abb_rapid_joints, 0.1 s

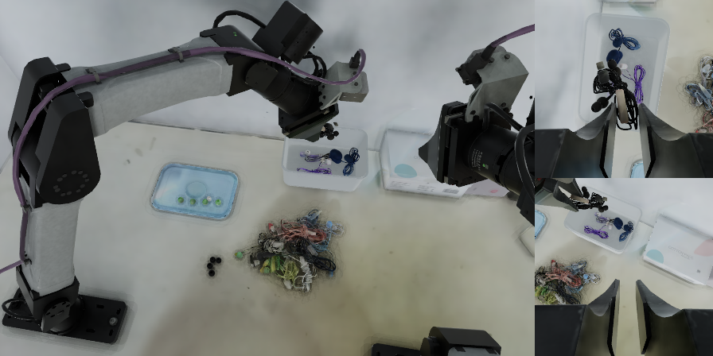R joints 5 50 59 -42 -19 -10, 256 -235 267, 76 40 -51, 45 -89 -3, 16. L joints -42 118 104 -38 21 34, 358 -72 154, 19 -65 -73, -98 -16 -11, 23. Camera -107 -58 715, 53 8 -85, 16 -99 0
T_ROB_R: MoveAbsJ [5.3,49.8,59.1,-42.2,-19.4,-10.1], vmax, fine, tool0;
T_ROB_R: g_MoveTo 16.4;
T_ROB_L: MoveAbsJ [-42.4,117.7,104.1,-37.9,20.7,33.8], vmax, fine, tool0;
T_ROB_L: g_MoveTo 22.9;

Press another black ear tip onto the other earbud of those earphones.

T_ROB_R: MoveAbsJ [5.4,48.4,57.1,-43.1,-20.9,-10.3], vmax, fine, tool0;
T_ROB_L: MoveAbsJ [-42.8,121.4,108.3,-39.4,18.4,33.6], vmax, fine, tool0;
T_ROB_L: g_MoveTo 12.3;
